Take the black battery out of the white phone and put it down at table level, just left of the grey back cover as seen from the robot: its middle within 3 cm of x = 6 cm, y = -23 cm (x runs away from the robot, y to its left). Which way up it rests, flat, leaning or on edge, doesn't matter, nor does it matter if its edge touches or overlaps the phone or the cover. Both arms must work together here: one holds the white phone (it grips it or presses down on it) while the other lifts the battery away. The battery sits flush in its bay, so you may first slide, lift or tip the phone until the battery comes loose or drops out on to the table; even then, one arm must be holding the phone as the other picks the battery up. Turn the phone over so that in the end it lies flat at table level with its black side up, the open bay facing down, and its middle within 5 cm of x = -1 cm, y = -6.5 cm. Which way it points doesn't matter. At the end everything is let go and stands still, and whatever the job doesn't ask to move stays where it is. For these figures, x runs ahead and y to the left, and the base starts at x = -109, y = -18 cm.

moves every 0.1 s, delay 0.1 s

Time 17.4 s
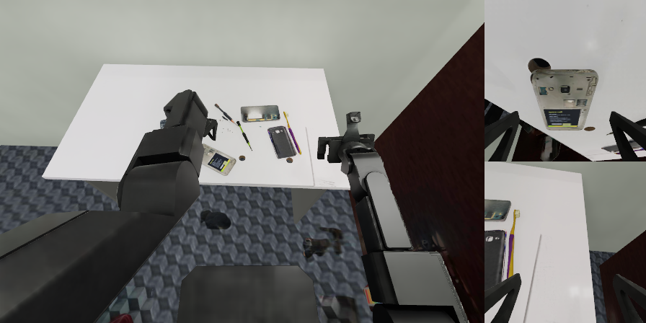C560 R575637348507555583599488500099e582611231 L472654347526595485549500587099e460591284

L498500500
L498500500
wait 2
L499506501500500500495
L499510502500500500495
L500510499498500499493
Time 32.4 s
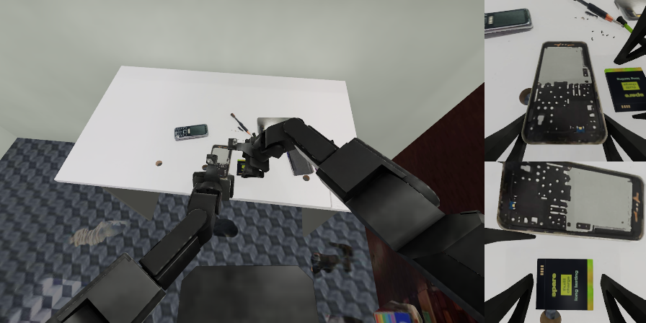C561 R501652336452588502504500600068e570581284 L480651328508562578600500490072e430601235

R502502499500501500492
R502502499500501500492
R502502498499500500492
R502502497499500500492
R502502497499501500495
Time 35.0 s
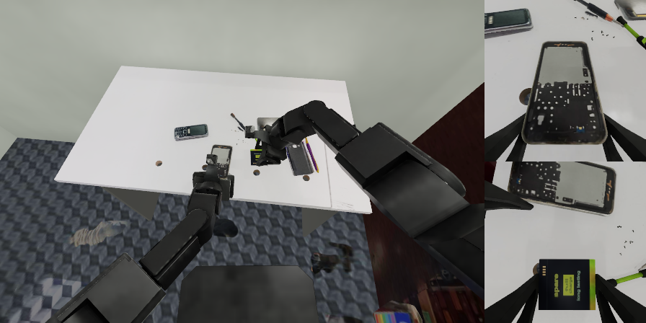C561 R515645341450587497497502600058e578575288 L480651328508562578600500490072e430601235

R529498525502498497500
R521496520501499497500
R517498518
R514500517
R514501516502500498500
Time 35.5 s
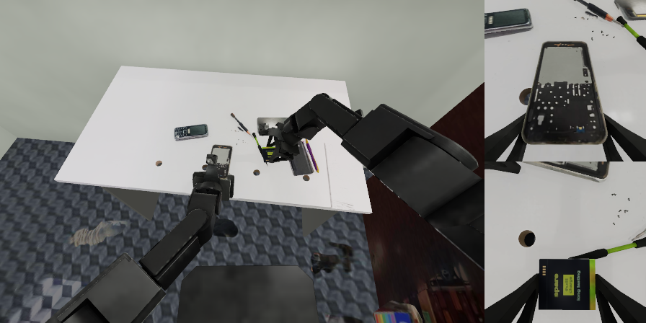C561 R524649346452587496495502600058e578567295 L480651328508562578600500490072e430601235

R509499515
R502497514
R500496514
R501495514
R502497512
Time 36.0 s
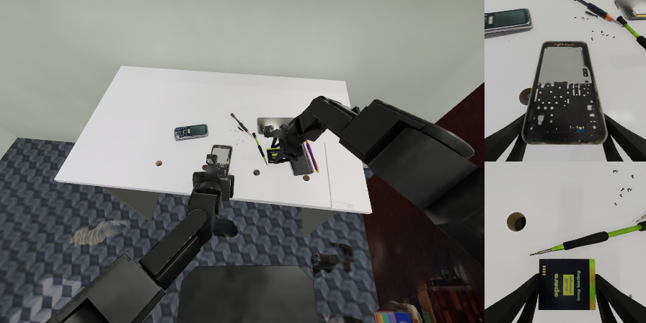C561 R526652347452587496494502600058e575565298 L480651328508562578600500490072e430601235

R502500510
R502500509
R503499508
R503498508
R503498507
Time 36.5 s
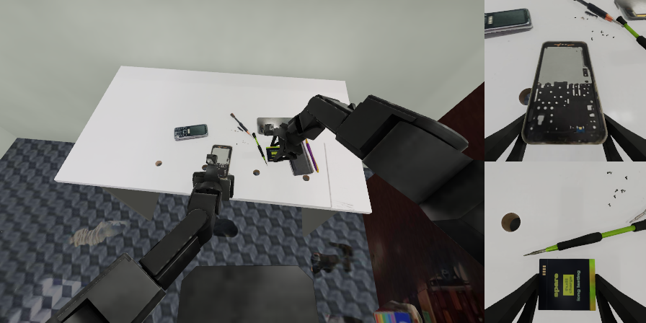C561 R526652348451587496494502600058e573563299 L480651328508562578600500490072e430601235

R503498507
R503498507
R503498507
R503498507
R503498507
R503498507
R503498507
R503498507
R503498507
R503498507
R503498507502500498514 L501500500500500500515
R503498507502500498511 L500500500500500500515
R503498508502500498508 L500500500500500500510
R500500500500500500500 B500500500
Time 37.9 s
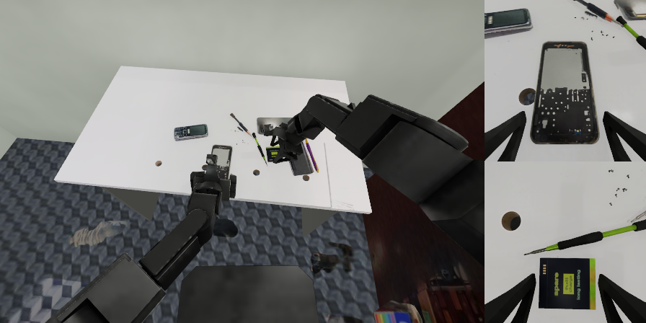C561 R526652348451587496494501600067e572563299 L480651328508562578600500490085e430601235

R500500500500500500500 B500500500
hold
R498500500
hold
hold
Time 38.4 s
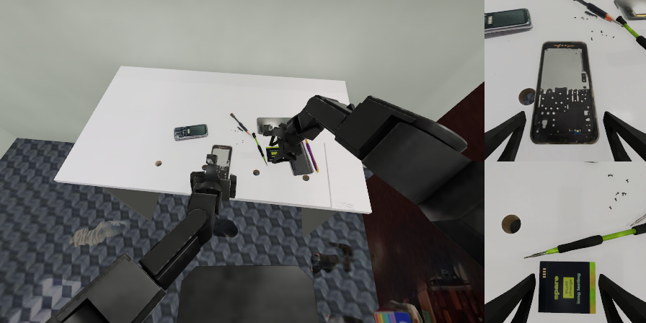C561 R525652348451587496493501600067e574564298 L480651328508562578600500490085e429601235

R500491500 L500491500
R500482500 L500482500
R505469498 L500467496
R511456502503501503500 L501459490
R517452501505500504500 L502459481503501499500
R520456495504499504500 L503467471
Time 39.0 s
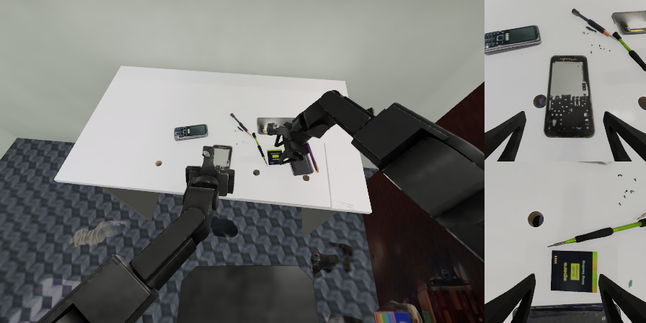C561 R531642343453588493493504600068e585568292 L479637326506562578600502491085e426600234

R511472498504500503500 L503483477
R502484506504500502500 L503492490
R497489508503500501500e502494504 L501497498
R495489509502500502500 L500498499
R497490508
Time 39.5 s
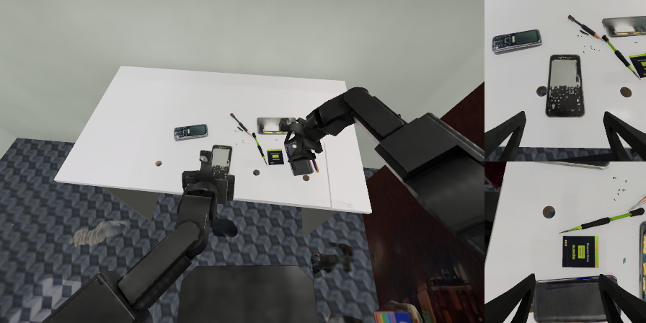C561 R534638340451587494494503600068e593570286 L480634320507562578600501490085e424599229

R499490509
R500491509
R500494507
R499497502
hold
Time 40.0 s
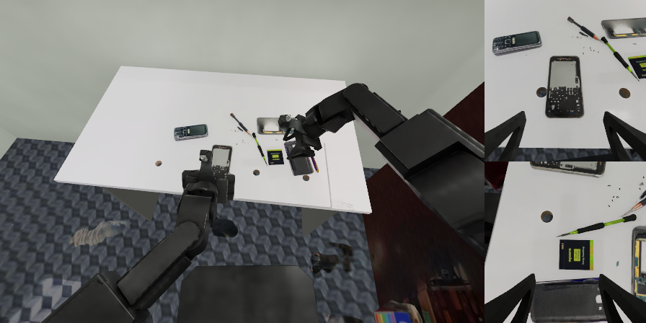C561 R534635342450587495494502600068e593569287 L480633320507562578600501490085e424599229

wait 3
R494506501504500500500
R488512502508500499500
R486518498508499498500
R484523492507499499500
R484525490506500499500
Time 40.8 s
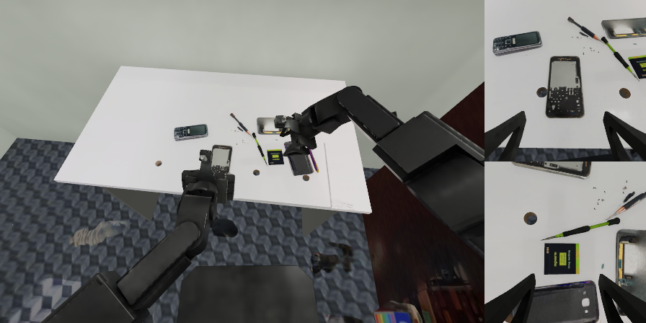C561 R532639346452588509496488599068e592571286 L480633320507562578600501490085e424599229

R480522490507499500500
R485521491504498501500
R491521490
R498521494
R502521495497501498500
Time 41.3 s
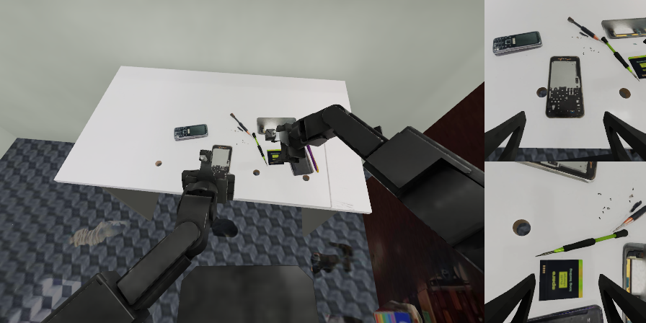C561 R526646345450586514495480598068e590574284 L480633320507562578600501490085e424599229

R503516497498501498500
R502513499
R501509504
R501506508
R501502512
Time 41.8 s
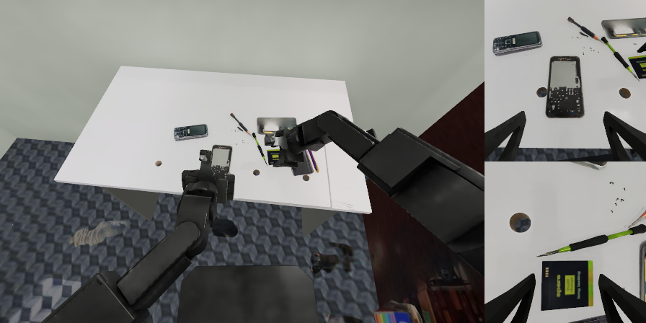C561 R526650346451586513495482598068e587574286 L480633320507562578600501490085e424599229

R502502510
R502505507
R502506503
R502506504
R503506504
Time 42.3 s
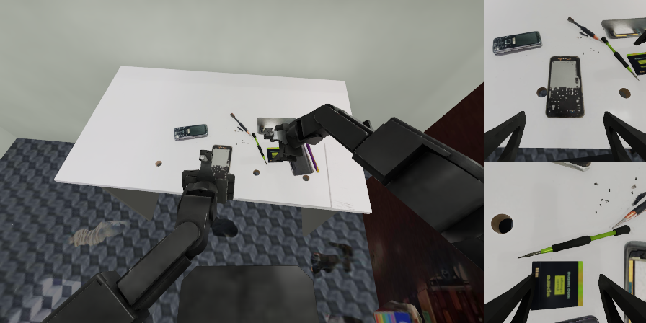C561 R525649350450586513495482598068e584571289 L480633320507562578600501490085e424599229

R503505505
R503506502
R503506500
R502506498
R502506498
